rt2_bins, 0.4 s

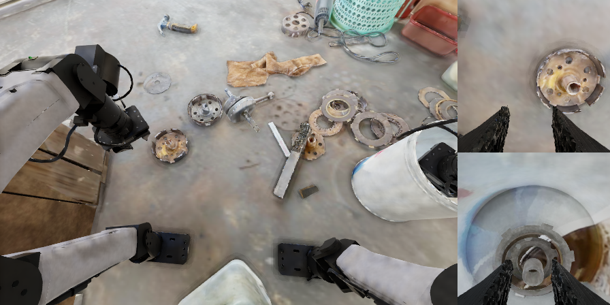R 213 -439 106, 18 -19 -97, -72 -69 0, 37. L 251 270 120, 9 10 -99, 65 -76 -2, 42. Camera 57 -4 554, 38 6 -92, 8 -100 -3

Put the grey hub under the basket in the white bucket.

0 128 128 180 125 126 129 152 128 128 128 128 128 128 140
